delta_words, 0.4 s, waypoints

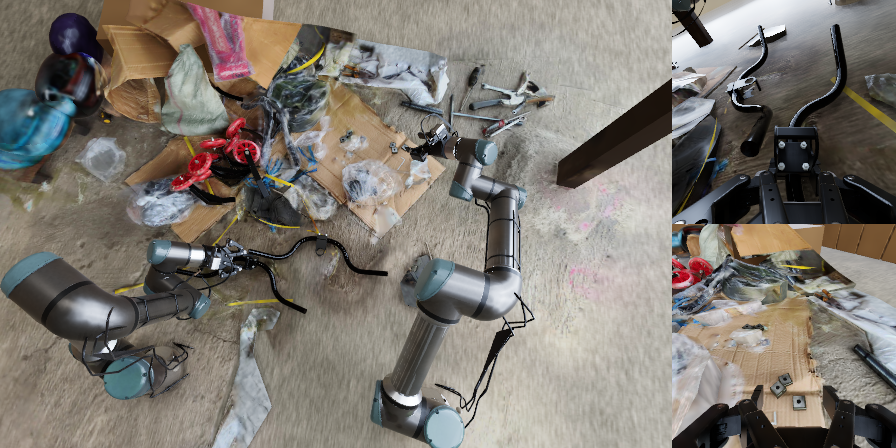R 283 1232 649, -56 68 47, 65 1 76, 70. L -318 1300 224, 73 68 2, -27 33 -91, 39. Camera 1344, 0 96 27, 100 0 0

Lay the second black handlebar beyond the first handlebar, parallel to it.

R right 0 tipaway 0 open 1 L left 26 up 161 near 14 tipaway 0 close 39
